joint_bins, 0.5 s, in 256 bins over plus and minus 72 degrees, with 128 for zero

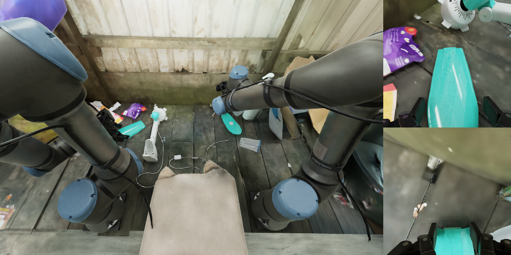R joints -62 -109 -119 -37 90 5, 530 -215 28, 11 3 -99, 38 -93 1, 52. L joints -40 -93 -152 -31 54 104, 393 352 28, 40 -47 -79, -79 -62 -2, 87. Camera -118 0 765, 59 -2 -81, -1 -100 1

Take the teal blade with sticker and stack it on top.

143 144 137 101 124 180 114 127 160 137 88 128 126 255
